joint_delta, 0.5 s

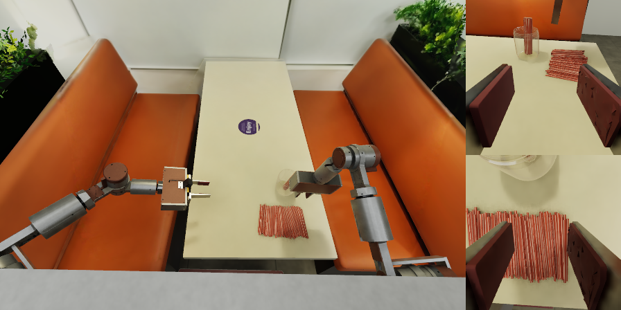R joints 120 -84 -98 -80 14 101 9, 465 -274 133, 12 9 -99, -2 -100 -9, 36. L joints -101 -71 133 -83 -98 43 88, 453 98 181, 14 -95 -29, -99 -14 1, 45. Torso joints 217. Base. Camera 62 0 921, 60 0 -80, 1 -100 1

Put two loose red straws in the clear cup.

R502482461637460431508501 L500500500500500500500501 B500500500
